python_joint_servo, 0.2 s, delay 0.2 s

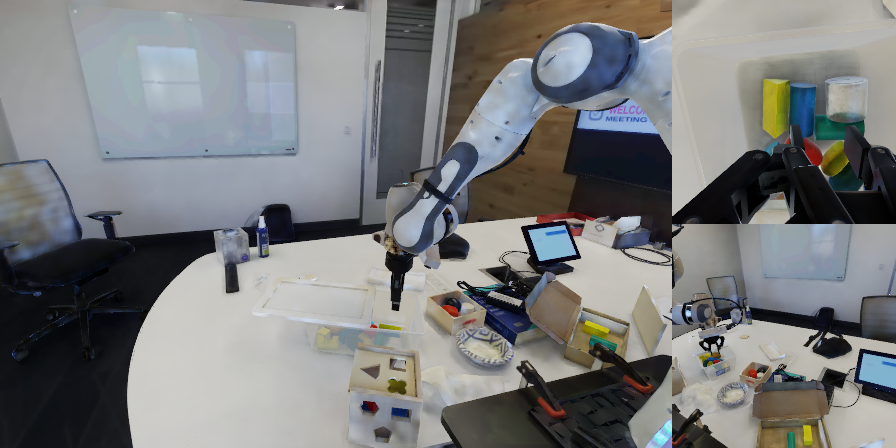R joints 12 40 7 -116 -12 154 -32, 544 201 138, -2 -2 -100, -86 51 1, 35. Camera -164 604 670, 90 -28 -35, -29 -96 2
arm.servo_j([0.217, 0.691, 0.121, -2.027, -0.203, 2.683, -0.556])
arm.gripper.move(0.035)

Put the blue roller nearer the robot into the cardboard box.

arm.servo_j([0.222, 0.870, 0.101, -1.950, -0.233, 2.810, -0.572])
arm.gripper.move(0.034)
